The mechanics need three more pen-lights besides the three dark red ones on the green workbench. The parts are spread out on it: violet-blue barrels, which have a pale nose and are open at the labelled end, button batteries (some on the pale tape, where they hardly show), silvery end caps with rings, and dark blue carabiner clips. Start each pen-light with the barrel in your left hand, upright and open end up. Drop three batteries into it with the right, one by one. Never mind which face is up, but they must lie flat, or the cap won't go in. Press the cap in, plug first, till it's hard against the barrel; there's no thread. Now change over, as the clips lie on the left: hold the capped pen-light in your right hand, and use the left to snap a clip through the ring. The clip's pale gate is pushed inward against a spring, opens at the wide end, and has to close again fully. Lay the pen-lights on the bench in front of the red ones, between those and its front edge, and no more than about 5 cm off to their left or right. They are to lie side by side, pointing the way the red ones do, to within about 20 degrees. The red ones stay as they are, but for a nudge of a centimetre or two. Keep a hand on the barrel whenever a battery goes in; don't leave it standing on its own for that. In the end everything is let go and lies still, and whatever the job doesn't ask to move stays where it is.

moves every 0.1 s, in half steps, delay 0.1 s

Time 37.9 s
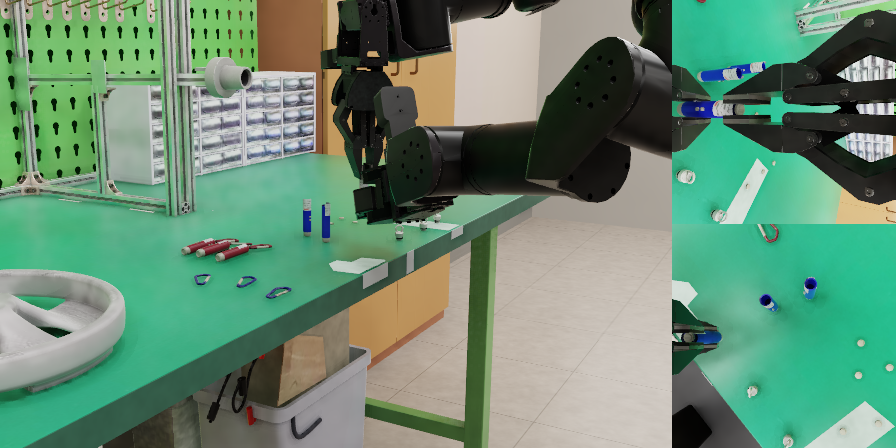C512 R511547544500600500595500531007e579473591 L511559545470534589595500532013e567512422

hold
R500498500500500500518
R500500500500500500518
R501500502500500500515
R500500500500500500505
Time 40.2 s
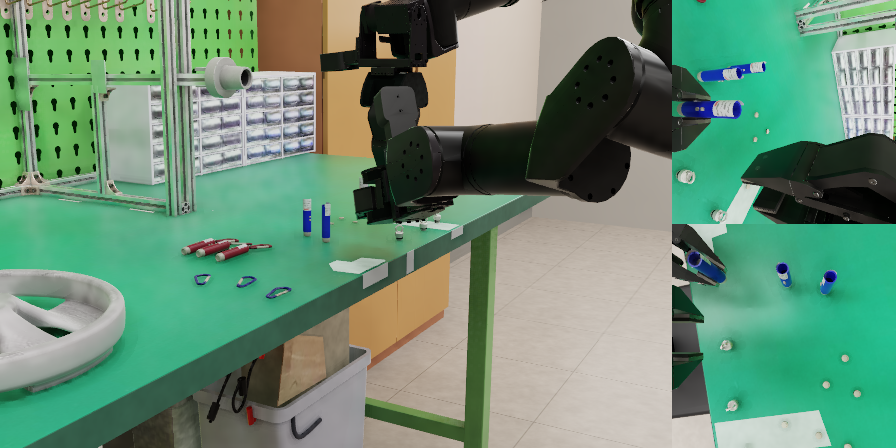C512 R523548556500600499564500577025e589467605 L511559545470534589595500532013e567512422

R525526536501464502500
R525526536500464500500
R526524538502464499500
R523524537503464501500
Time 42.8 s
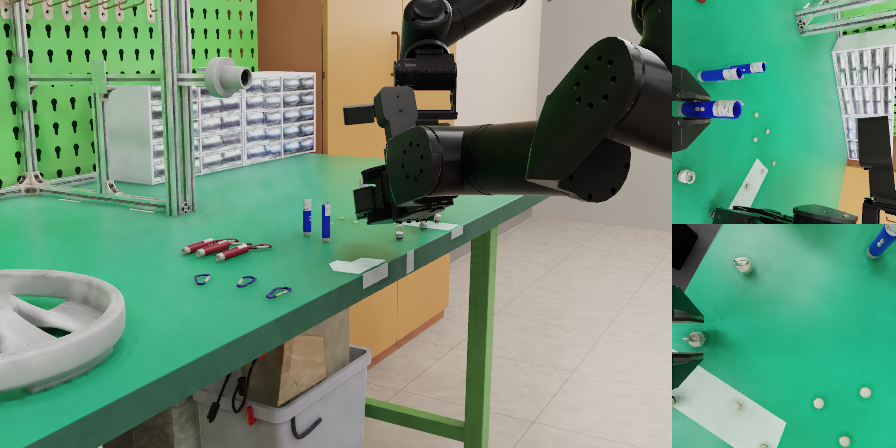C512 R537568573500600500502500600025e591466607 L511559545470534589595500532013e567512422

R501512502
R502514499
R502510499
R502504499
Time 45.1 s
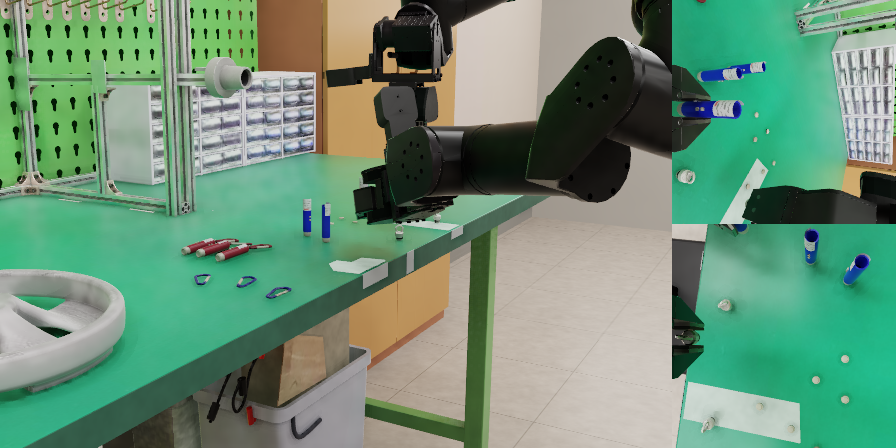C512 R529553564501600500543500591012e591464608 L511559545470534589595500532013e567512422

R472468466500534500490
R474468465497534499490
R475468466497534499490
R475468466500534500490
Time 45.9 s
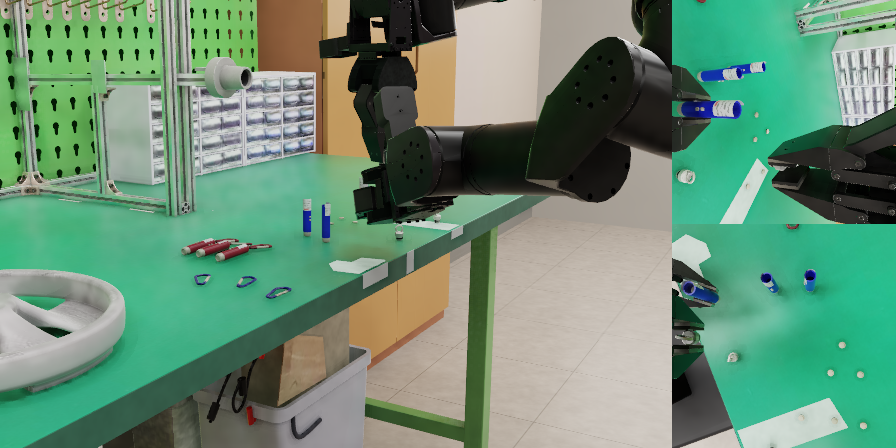C512 R517542553501600498583500556012e586466602 L511559545470534589595500532013e567512422

R483498473497520499490
R486500478499516498490
R484500482500516500490
R487500480500514500490
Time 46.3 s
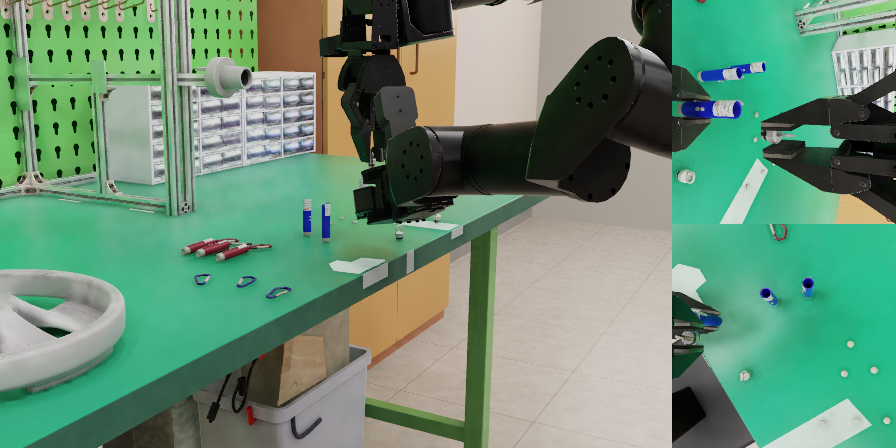C512 R513541548501600498591500542012e582468597 L511559545470534589595500532013e567512422

R489500486499512498490
R492498486497510499490
R494504490498508501490
R495510491500504500490
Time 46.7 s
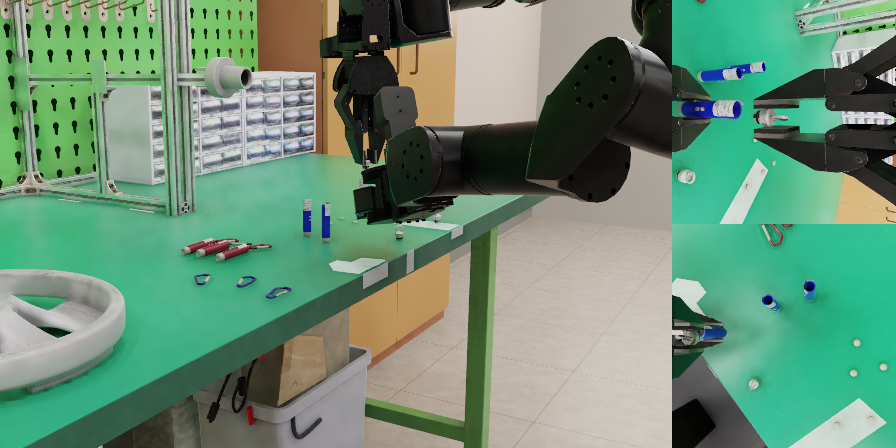C512 R511542545501600497594500534012e580469594 L511559545470534589595500532013e567512422

R496510493500504500490
R498506497
hold
hold
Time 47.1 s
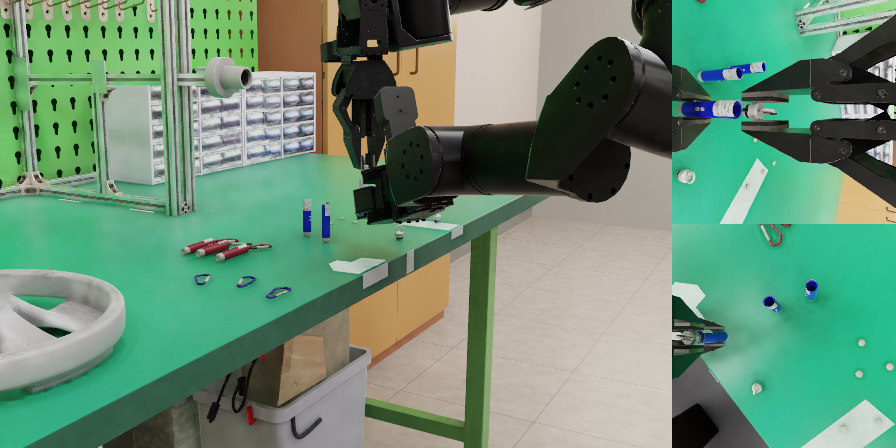C512 R511543544501600497595500531012e579470593 L511559545470534589595500532013e567512422

hold
R499504498
R498506497
R501508497
R501506497
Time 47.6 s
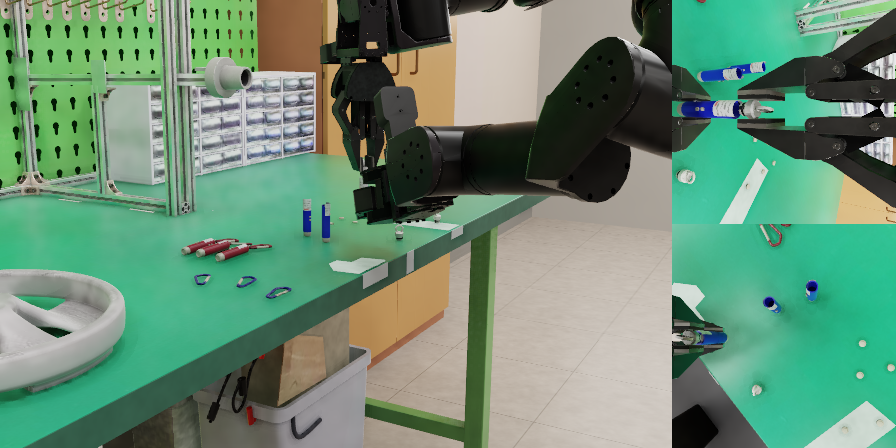C512 R510544544501600497595500531012e579471592 L511559545470534589595500532013e567512422

R501504497
hold
hold
hold
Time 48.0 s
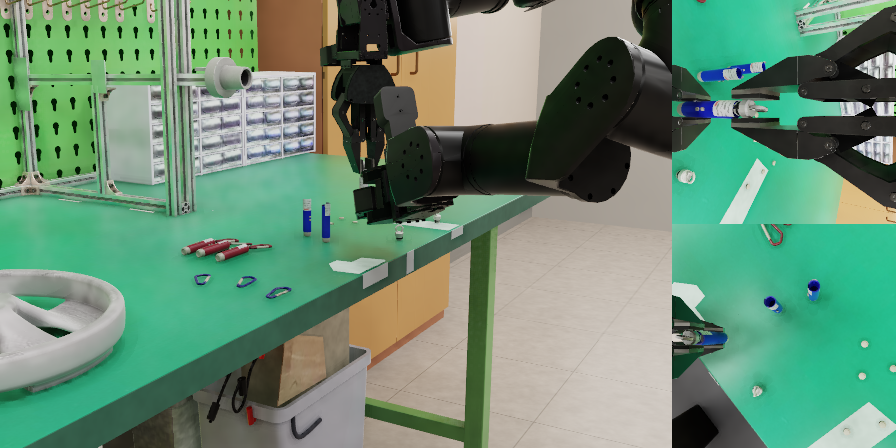C512 R511545543501600497595500531012e579471592 L511559545470534589595500532013e567512422

hold
R501504502
R501508502
R501512502
R500512500
R500512500
R500512500 L501496502
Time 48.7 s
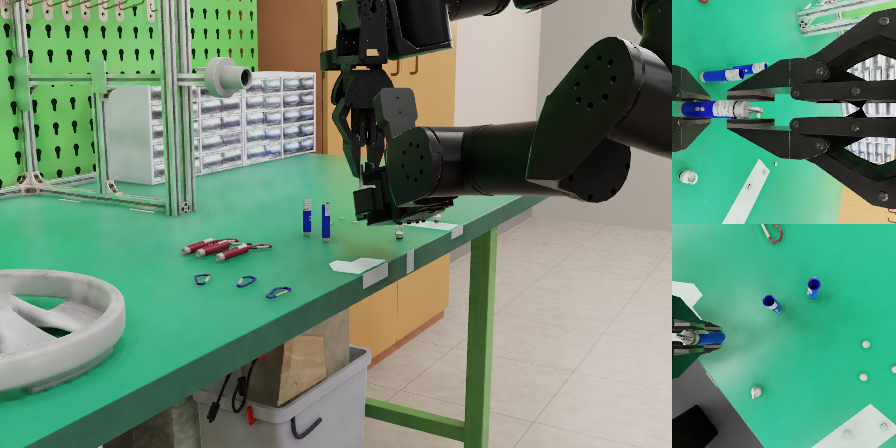C512 R511546543501600497595500531012e579472591 L511560545470535589595500532013e567512422

R501510502 L502494503
R501504502 L501496502
L501496502
L501496502
L501496502
L501496502
L501496502
L501496502
R501506502 L501496502
R503508501 L501496502
R504508502 L499496503
R504508502 L499496503
R503506501 L499496503
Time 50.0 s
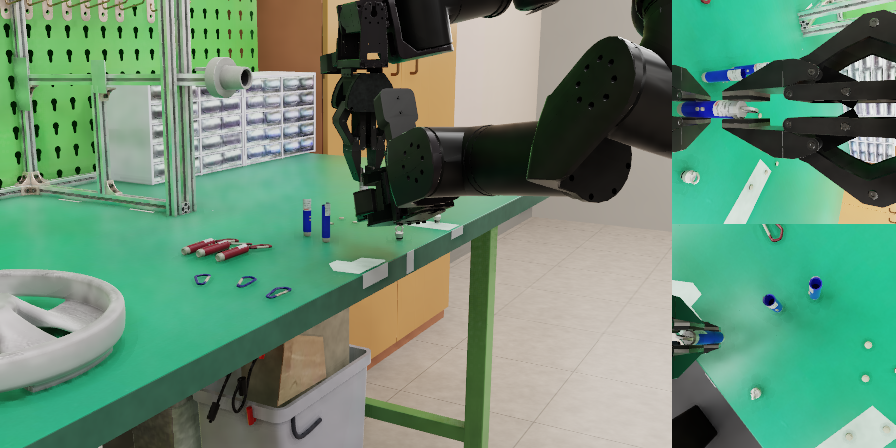C512 R511547543501600497595500532012e579472591 L511560545470535589595500532012e567512422

R501506502 L499496503
R501506502 L499496503
R502506503 L499496503
R502506503 L499496503
R501506502 L499496503
R501502502 L499496503
R500496504 L499496503
R500498504499500498515 L499496503
R501500502500500500515
R499500503500500500511
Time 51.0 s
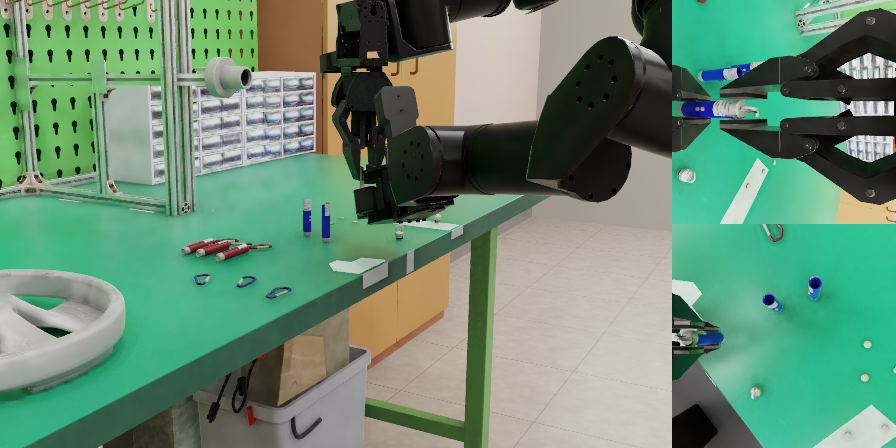C512 R511547543501600497595500532019e579472591 L511558546470533589595500531012e567512422

L496522490
L498518492
L500510496
L499506498
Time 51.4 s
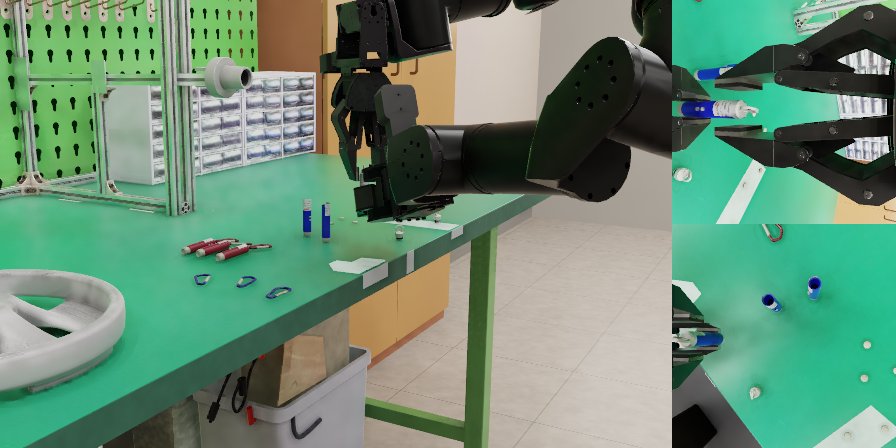C512 R511547543501600497595500532025e579472591 L511558546470534589595500532012e567512422

R501472502501500502500 L499504498
R501444502500498504500
R498456504503486517500
R502484511507478526500
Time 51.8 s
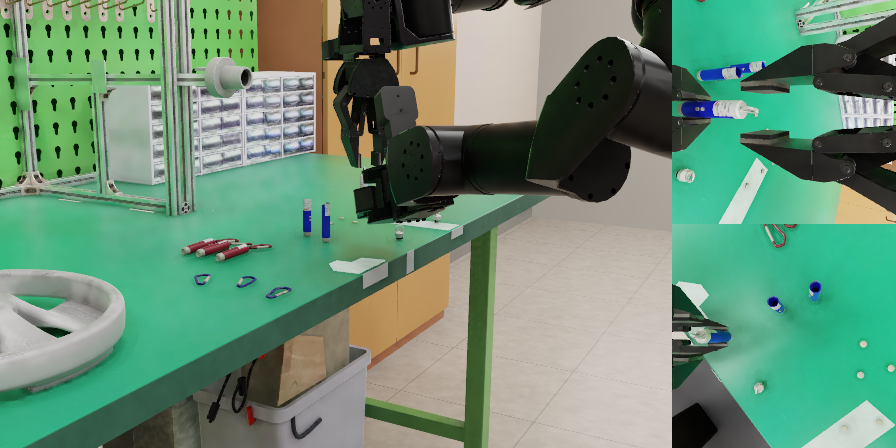C512 R511541544498600497594503534025e580470594 L511559545470534589595500532012e567512422

R512502512507476526500
R512504512507476526500
R511502510507476526500 L500500500500508500490
R512502509507476526500 L500500500502518499490
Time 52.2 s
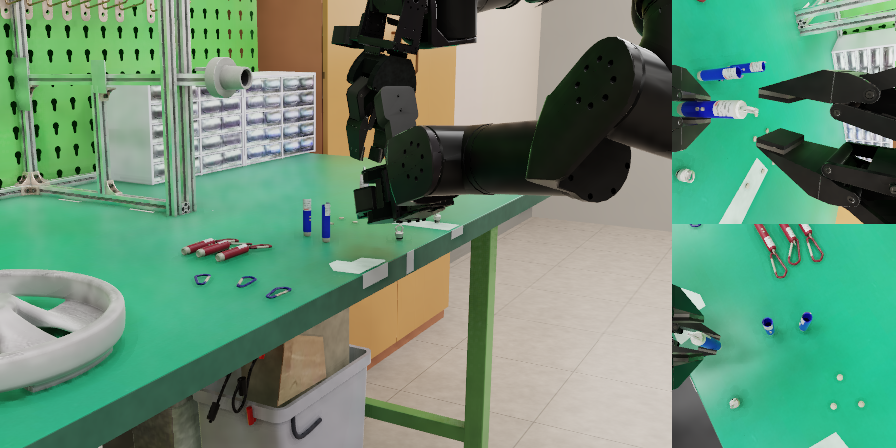C512 R511540545477597500584520550025e586469602 L511559546471534589595500531012e567512422

R512502512507476526500 L496500498503520501490
R512504512507476526500 L494500499501518502490
R512504512507476526500 L497500499500518500490
R513504510507476526500 L497498499500520500490
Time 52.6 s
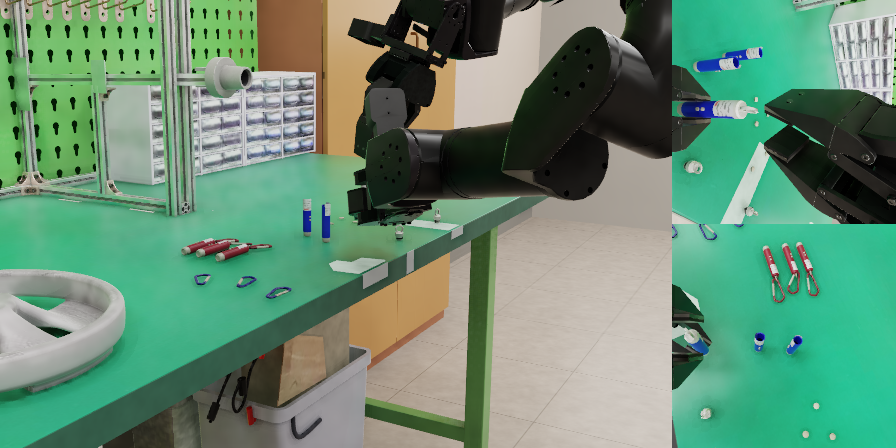C512 R512540547457590499568533565025e594468608 L511559546484534593599499517012e562511422

R515504512507476526500 L496500500501520502490
R515506512506476525500 L496500500501518502490
R513506510506478525500 L497500499500518500490
R512504512507478526500 L497498499500520500490
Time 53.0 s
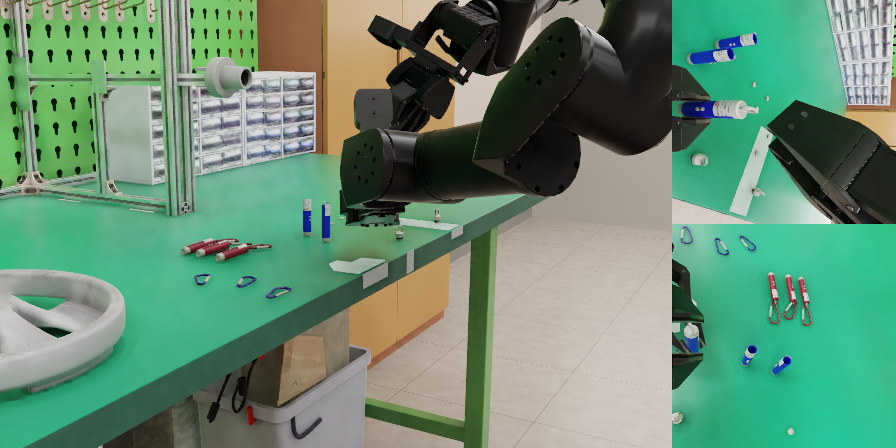C512 R514540548440580493547542578025e602468614 L512559546498533594600499502012e556510423

R510510505507476526500 L496498500501520502490
R508514505507478526500 L496498500501518502490
R507516503507478524500 L496500500500518500490
R505518504507478524500 L496500500500518500490
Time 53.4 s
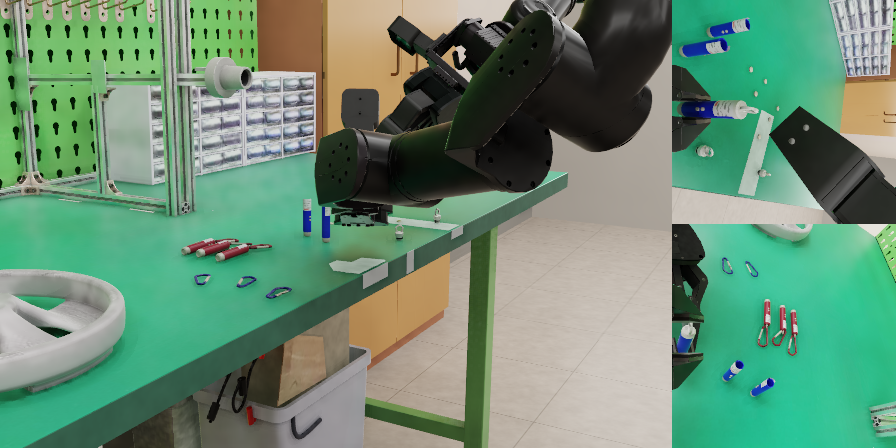C512 R514540549426566484522546586025e608469617 L512559546512533594599499488012e551509425

R502516503507478526500e531522504 L496498500501518502490
R504518502506478525500e530524503 L496498500501520502490
R504520502506478525500 L496500500500520500490
R502516503507478526500 L494498501502518499490
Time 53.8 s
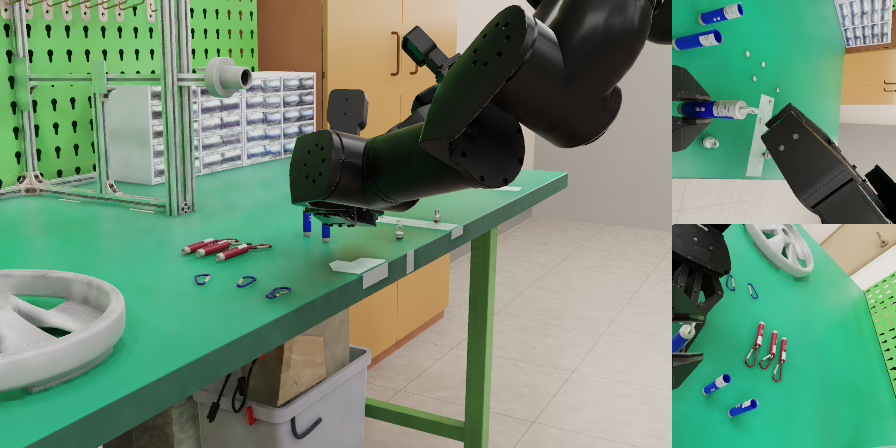C512 R514542548418550473497544590025e613472618 L512559545525533591596499473012e546509429

R505518504506478525500 L497498502503518501490
R502516503506478525500 L497498502501518502490
R502518503509480525500 L498498504500520500490
R502518499507478526500 L498496504502520499490
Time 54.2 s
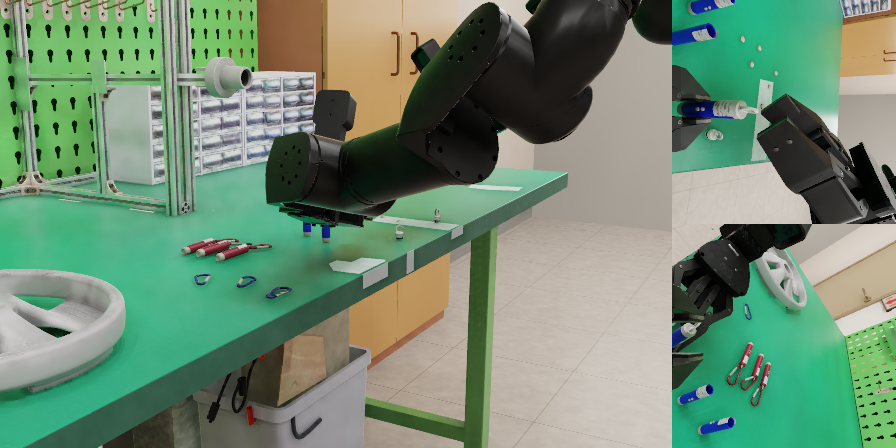C512 R514543548415534460473536589025e615475617 L512559545538532587592499460012e541508434

R501516494506476525500 L496498505503518501490
R501516497507478526500 L495498503501518502490
R501514497507478526500 L497498502500510500490
R501518497507478526500 L495496503
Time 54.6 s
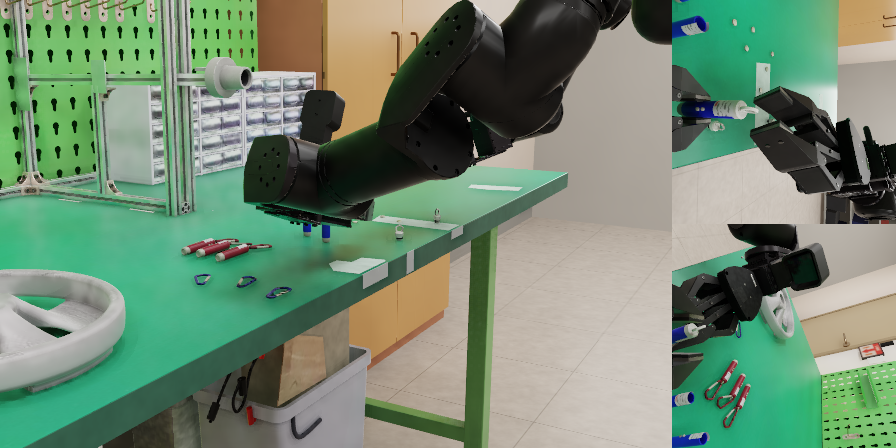C512 R514545548417519447451524584025e614481613 L512559545549532581586500448012e537508441

R498514497506476529500e492546465
R499514494507476526500
R498514497507480526500
R497512495505478527500
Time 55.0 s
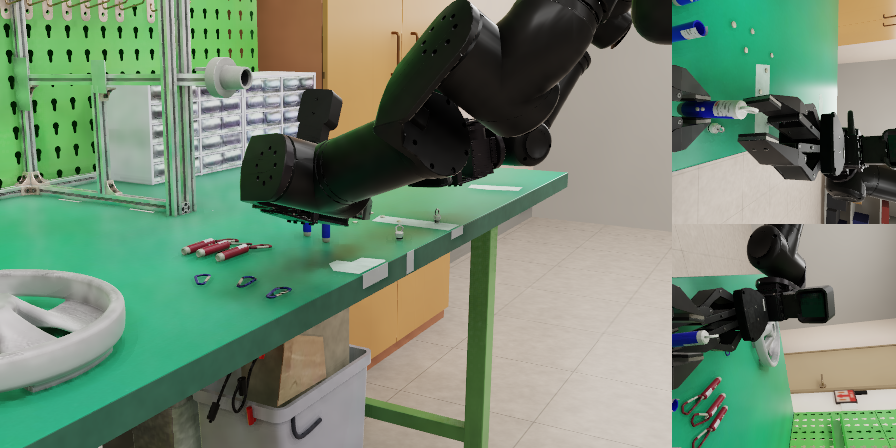C512 R514547547426506433434508574025e612489607 L511559545549532581586500448012e536507441

R497512495502488515500
R497508495
R500500496
hold
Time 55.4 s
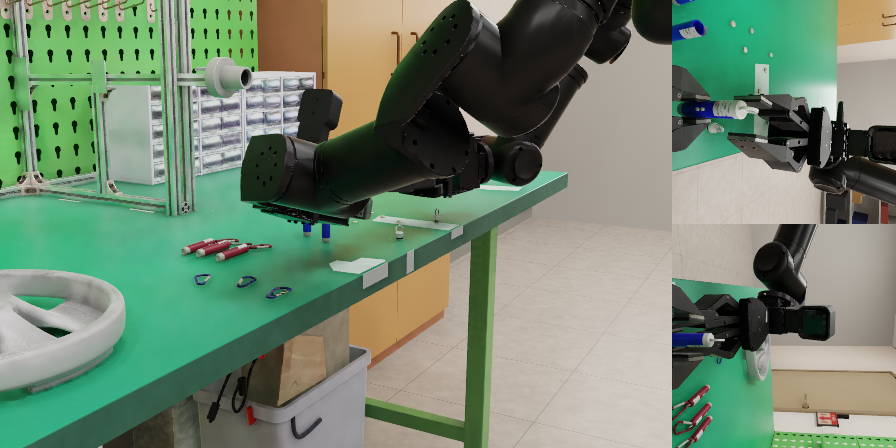C512 R514549547431501428428501569025e610495601 L512559545549531581585500448012e536507441

hold
R500498496
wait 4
R492502495500500500496
R488504491
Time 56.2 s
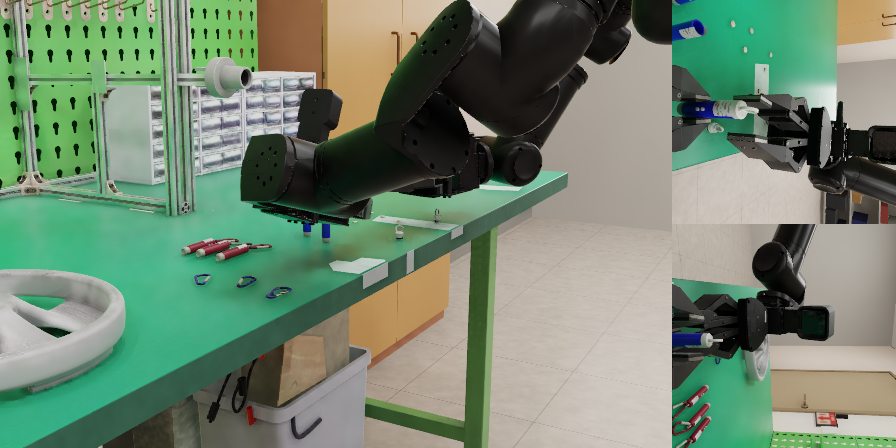C512 R514549546431500428428501569025e609495600 L512559545549531581585500448013e536507441

R489502490
R492502491
R490502492
R489502490
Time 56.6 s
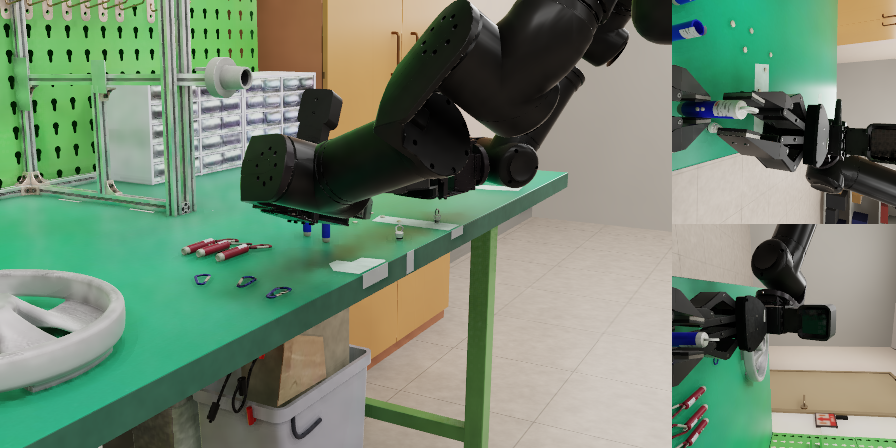C512 R512549545431500428428500569022e608496599 L512559545549531581585500448013e536507441

R490502492
R490502492
R495502496
hold
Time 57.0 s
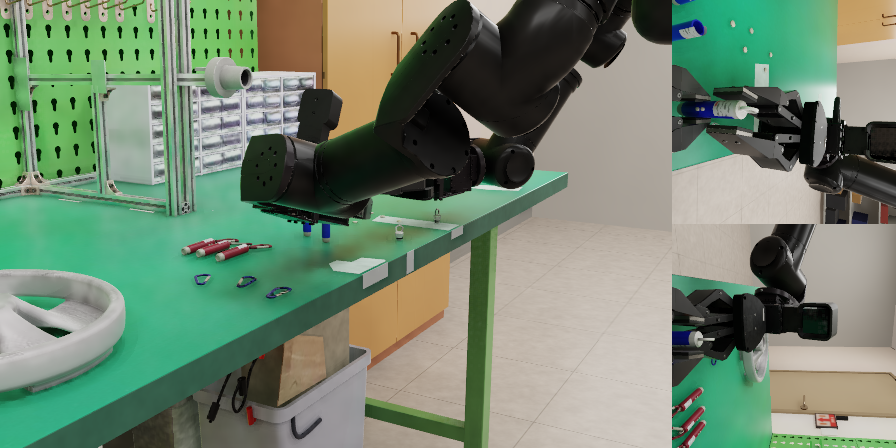C512 R510549543431500428428500569022e607496597 L512559545549531581585500448013e536507441

R498502501500500500478
R498502501500500500478
R500500500500500500488
R502500499500500500488
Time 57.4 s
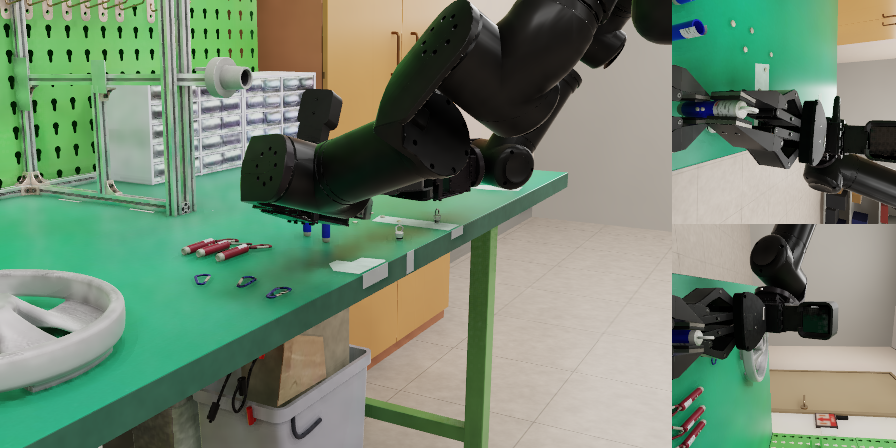C512 R510549543431500428428500569013e606496597 L512559545549531581585500448013e536507441

R500500500500500500488
hold
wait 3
L500500500500500500515
L500500500500500500515
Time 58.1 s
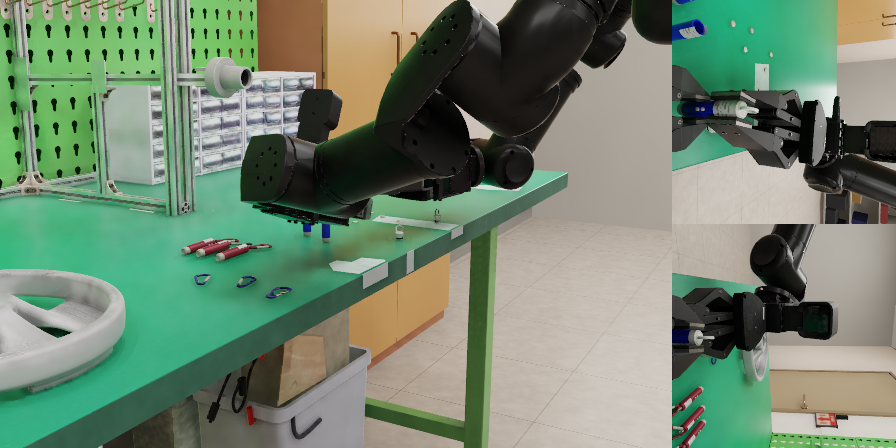C512 R510549543431500428428500569012e606496597 L512559545549531581585500448013e536507441

L500500500500500500513
hold
hold
hold
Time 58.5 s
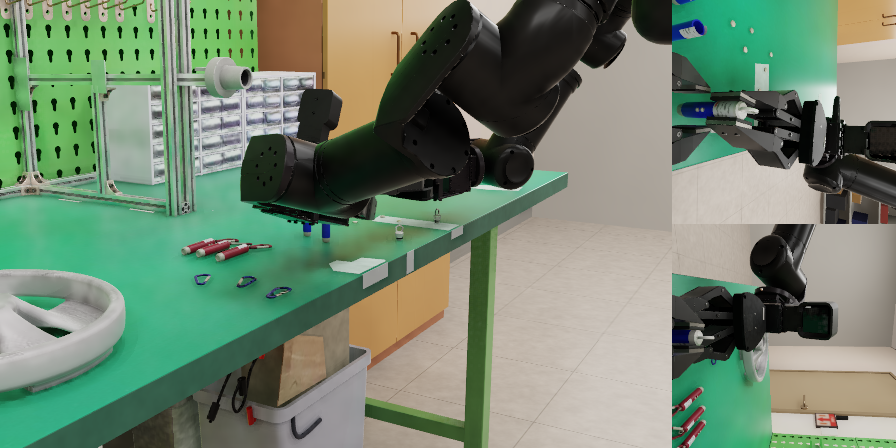C512 R510549543431500428428500569012e606496597 L512559545549531581585500448027e536507441

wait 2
L485492476
L471484452
L475490459497498502500
L479504454485496507500
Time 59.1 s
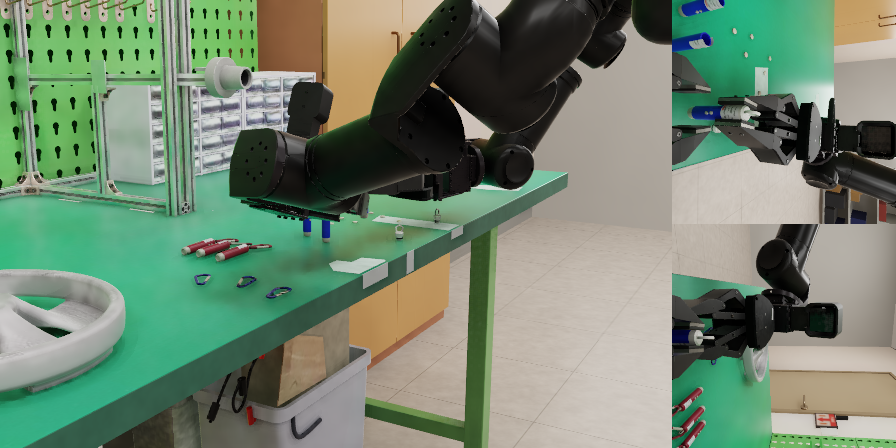C512 R510549543431500428428500569013e606496597 L508556541549531581585500448027e535506438

L477508439474496511500
L479506447479496508500
L484506456477496509500
L482514448468494513500
